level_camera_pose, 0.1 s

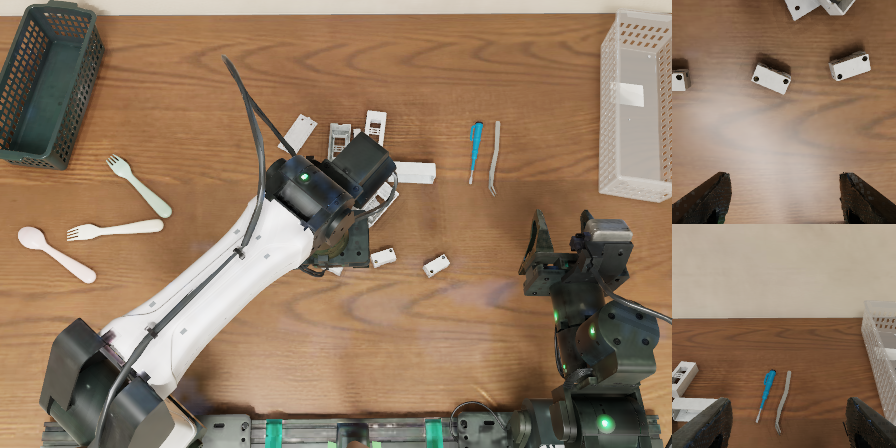R 286 659 236, 1 16 99, 100 -1 -1, 56. L 1 735 217, 9 99 9, 100 -9 1, 53. Camera 899, 1 94 33, 100 -1 0
R572665309501516599600499499056 L500684304509599509600491501053

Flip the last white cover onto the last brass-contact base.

L500683305509599510600491501054
